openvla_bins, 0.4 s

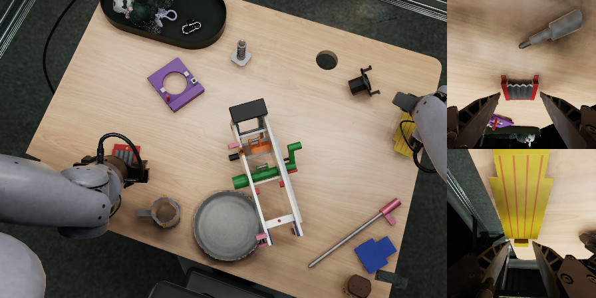R 420 -87 976, 23 -18 96, -89 -43 13, 39. L -208 18 952, 5 -23 97, -100 -8 3, 70. Camera 937, 0 -29 -96

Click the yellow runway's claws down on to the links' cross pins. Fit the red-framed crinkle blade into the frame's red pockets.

129 126 129 129 128 128 112 128 127 130 128 128 128 218
